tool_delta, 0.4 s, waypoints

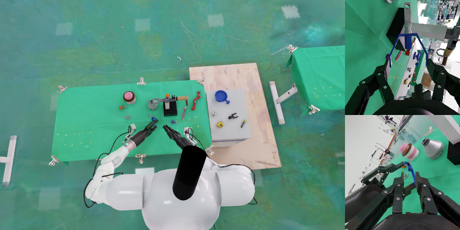R -46 1261 312, -70 17 69, 51 80 31, 21. L -113 1296 346, 61 40 68, 19 -91 36, 71. Camera 1415, 0 95 30, 100 0 0

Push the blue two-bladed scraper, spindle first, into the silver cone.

R500499500500500500499 L460519501485508491459
